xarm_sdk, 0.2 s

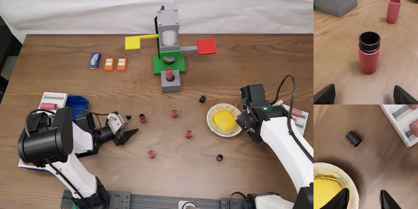R 267 -266 101, 25 -28 -92, -84 -54 -6, 36. L 287 178 22, 52 -75 -40, -82 -57 0, 59. Camera -6 -4 856, 41 10 -90, 6 -100 -8
right.set_servo_cartesian([266.6, -265.8, 100.8, -176.0, -22.1, -58.6])
right.set_gripper_position(322)
left.set_servo_cartesian([286.9, 178.4, 22.4, 179.4, -66.2, -54.5])
left.set_gripper_position(533)

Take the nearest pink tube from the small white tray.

right.set_servo_cartesian([265.7, -305.4, 101.1, -179.1, -17.9, -67.8])
right.set_gripper_position(314)
left.set_servo_cartesian([286.7, 178.4, 22.4, 179.2, -66.2, -54.3])
left.set_gripper_position(522)
